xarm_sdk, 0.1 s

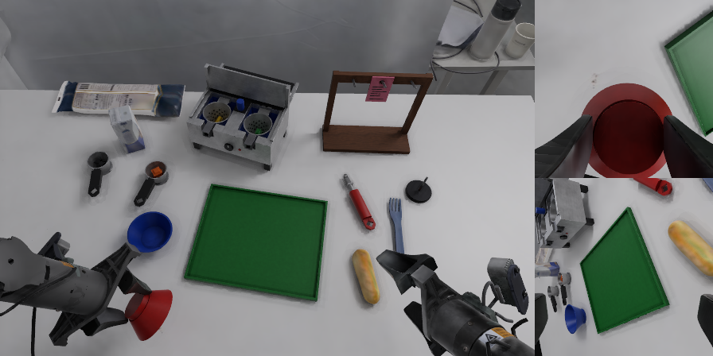R 212 -205 175, 70 40 -59, -39 -48 -79, 105. L 209 189 110, 11 -40 -91, 69 -63 36, 45. Camera 39 -18 722, 54 0 -84, 0 -100 0
right.set_servo_cartesian([212.5, -205.5, 175.1, -126.9, -10.4, -52.8])
right.set_gripper_position(850)
left.set_servo_cartesian([208.8, 189.5, 110.5, 158.5, 12.1, 43.0])
left.set_gripper_position(362)

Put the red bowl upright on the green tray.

right.set_servo_cartesian([219.3, -159.8, 171.7, -132.3, 15.8, -56.1])
left.set_servo_cartesian([205.8, 105.9, 134.1, 155.3, 34.7, 54.3])
left.set_gripper_position(267)
